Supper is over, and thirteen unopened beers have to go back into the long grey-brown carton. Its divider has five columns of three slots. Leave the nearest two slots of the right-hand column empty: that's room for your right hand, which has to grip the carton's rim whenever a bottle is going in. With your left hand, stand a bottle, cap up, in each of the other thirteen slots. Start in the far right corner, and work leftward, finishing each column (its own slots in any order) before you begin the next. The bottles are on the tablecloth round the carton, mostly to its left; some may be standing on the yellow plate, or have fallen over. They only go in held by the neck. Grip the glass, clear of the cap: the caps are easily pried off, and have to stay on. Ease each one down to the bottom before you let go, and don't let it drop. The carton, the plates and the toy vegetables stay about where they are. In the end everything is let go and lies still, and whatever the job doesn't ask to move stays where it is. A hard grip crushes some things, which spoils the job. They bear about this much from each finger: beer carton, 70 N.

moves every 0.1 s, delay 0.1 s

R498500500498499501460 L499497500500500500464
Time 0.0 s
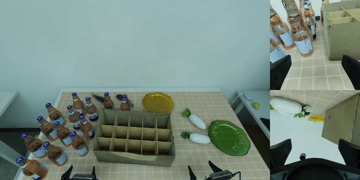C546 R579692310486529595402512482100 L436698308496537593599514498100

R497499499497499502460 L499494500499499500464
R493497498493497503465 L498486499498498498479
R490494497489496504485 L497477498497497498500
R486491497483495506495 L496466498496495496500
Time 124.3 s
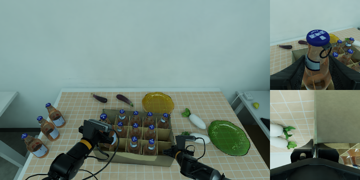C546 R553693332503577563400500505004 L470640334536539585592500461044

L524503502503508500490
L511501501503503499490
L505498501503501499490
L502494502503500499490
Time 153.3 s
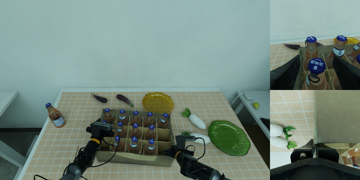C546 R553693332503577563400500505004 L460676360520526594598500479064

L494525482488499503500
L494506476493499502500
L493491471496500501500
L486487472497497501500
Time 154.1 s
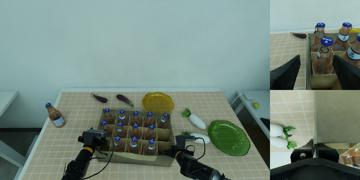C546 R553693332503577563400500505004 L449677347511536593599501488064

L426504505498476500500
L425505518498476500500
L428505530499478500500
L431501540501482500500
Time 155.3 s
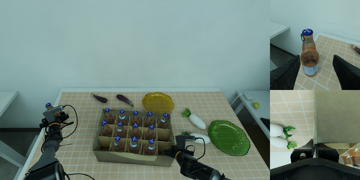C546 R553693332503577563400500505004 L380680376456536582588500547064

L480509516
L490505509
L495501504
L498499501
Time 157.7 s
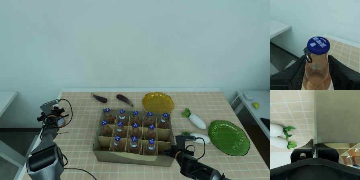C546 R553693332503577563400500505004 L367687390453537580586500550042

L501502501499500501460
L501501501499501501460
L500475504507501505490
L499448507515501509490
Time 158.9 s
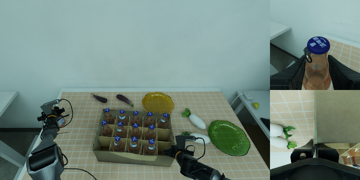C546 R553693332503577563400500505004 L368686391453536581587501550041

L540435477504505502490
L554435469505507501490
L563440463506508501490
L566446461506509501490
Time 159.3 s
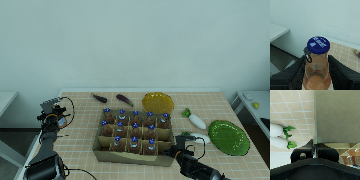C546 R553693332503577563400500505004 L379673382457538582589502546041

L564448458506510502490
L561448456506510502490
L557443455506510501490
L554439455506510501490
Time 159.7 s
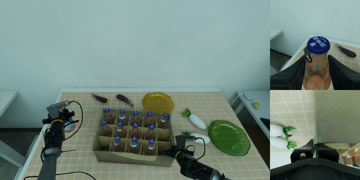C546 R553693332503577563400500505004 L400661368467538586593502535041

L556439457506512501490
L559441457506513500490
L565450461505517500490
L570455464506520499490
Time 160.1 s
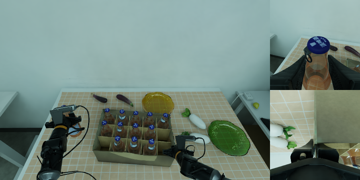C546 R553693332503577563400500505004 L419646353479538590598502522041

L573465468505524500490
L576474471504526499490
L567484476504525499490
L559492481504522499490
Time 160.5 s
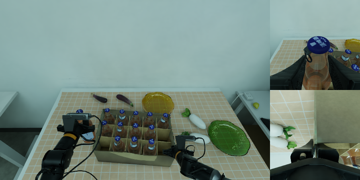C546 R553693332503577563400500505004 L444640342504539592600501495041

L539498488504515499490
L524503494503509499490
L511499499503504499490
L505491502505502498490
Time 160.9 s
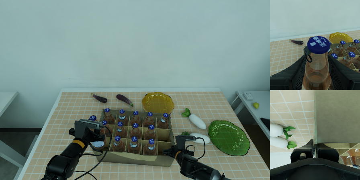C546 R553693332503577563400500505004 L456644337519542589598501478041

L503484503506501498490
L503482503507501498490
L503482503507500498490
L502482503507500498490
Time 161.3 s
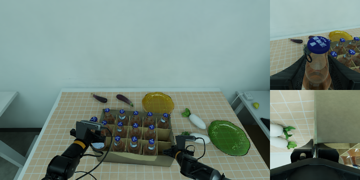C546 R553693332503577563400500505004 L457645336520542588597501477041

L502484503506500497490
L501488502504500499490
L500492501
L500495500
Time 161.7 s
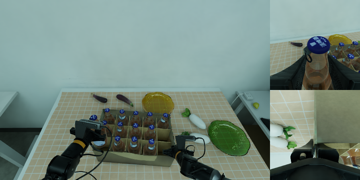C546 R553693332503577563400500505004 L457642337521538590597501477041

hold
hold
hold
hold
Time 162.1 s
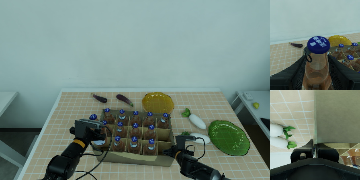C546 R553693332503577563400500505004 L457641337521537591597501477041

R500499500 L501502500
R501499500 L502504500500501500490
R501499500 L502510500
L501515501
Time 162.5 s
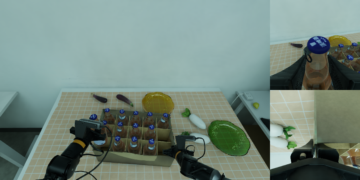C546 R553693332503577563400500505004 L457641337521537591597501477041

L501522501
L501526501
L501527500
L500525500
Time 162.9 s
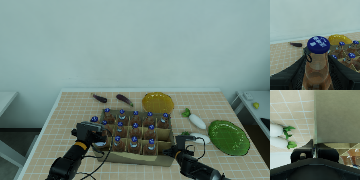C546 R553693332503577563400500505004 L458646338521537591597501477041

L500526500
L500528500
L500538501
L500546501
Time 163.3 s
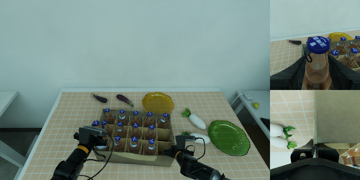C546 R553693332503577563400500505004 L458654338521537591597501477041

L500553501
L501556501
L501552501
L501547501
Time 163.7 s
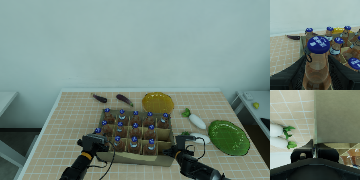C546 R553693332503577563400500505004 L458670337522536591597501476041

L500537501
L499529501
L499523501
L499521500499500500490
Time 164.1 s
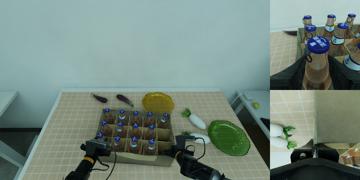C546 R553693332503577563400500505004 L458681337522536591597501476041

L498519498
L498518497496500500490
L498515497496500501524
L497513498497499501524
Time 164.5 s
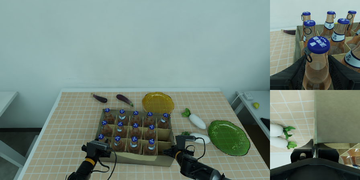C546 R553693332503577563400500505004 L458683337523535591597501475043

L497512498497499501520
L495533492489499504500
L493550489482499505500
L493553489481499505500
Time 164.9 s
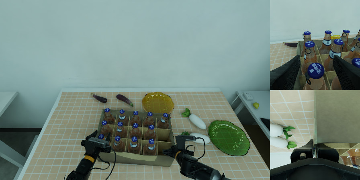C546 R553693332503577563400500505004 L460672341525521595597501475064

L494550489482499504500
R500498500500500500526 L494539485485499504500
R500496500500500500526 L494523482489499503500
R499496501500501502518 L493506476492500503500
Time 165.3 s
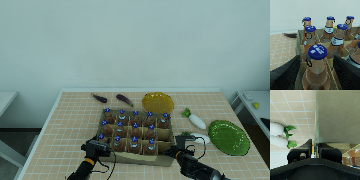C546 R554693332505577563400503503020 L458682337523533592597500475064

R495497502501502505500 L492492471496500501500
R493498503501503506500 L493482468496501501500
R493498503501503506500 L493475468497501501500
R493495502501503506500 L493460465494501502500
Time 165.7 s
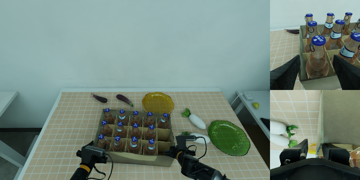C546 R555693331506578563400506502030 L455678328522536591597501476064

R492492500501503506500 L492448461491501502500
R492487497501502506500 L491449461491501502500
R493483494501502505500 L491457461492501501500
R492478490501501504500 L493473470494500501500
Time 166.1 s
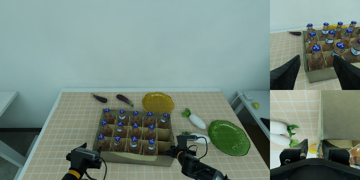C546 R555691330506578563400504504030 L453660317523540589597501475064

R492475488501501504500 L494483478495500501500
R493473487501501504520 L496493487497500501500
R493472486501501504520 L497497493
R493475487501501504509 L498499496
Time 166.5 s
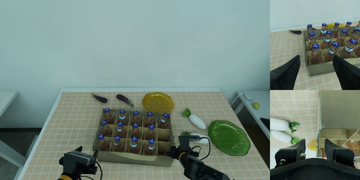C546 R554683326506578563400504504045 L452655311523544587597500474064

R493477489501501503500 L497499497
R493483492501501503500 L497498497
R493487494501501504500 L497498497
R494492497500501504500 L498499498
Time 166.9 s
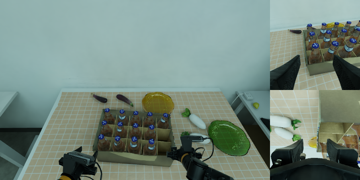C546 R554676322506577563400504504049 L452655311523544587597501474064

R493495499500501504500
R493497501501500504500
R493497501501500504500
R493497502501500504500
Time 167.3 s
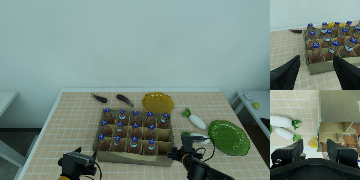C546 R554675322506578563400504504049 L451654310522545587597501475064

R493498502501501504500
R493498501501501504500
R495499501
R496499501
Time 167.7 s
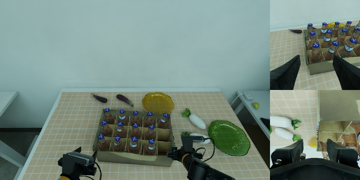C546 R554675322505578563400503505049 L451654310522545587597501475064

R497500501
R498500501
hold
hold
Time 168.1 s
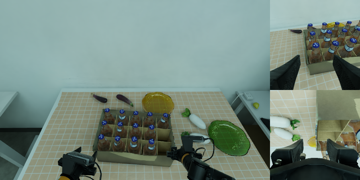C546 R553675322504577563400501505049 L451654310522545587597501475064

hold
hold
hold
hold
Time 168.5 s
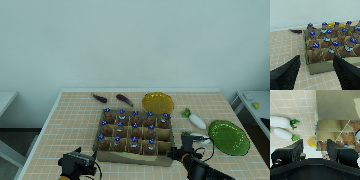C546 R553675322504577563400501505049 L451654310522545587597501475064

hold
hold
hold
hold
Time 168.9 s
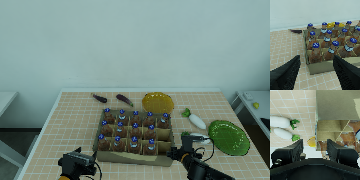C546 R553675322504577563400501505049 L451654310522545587597501475064

hold
hold
hold
hold
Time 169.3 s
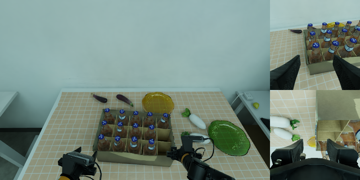C546 R553675322504577563400501505049 L451654310522545587597501475064

done
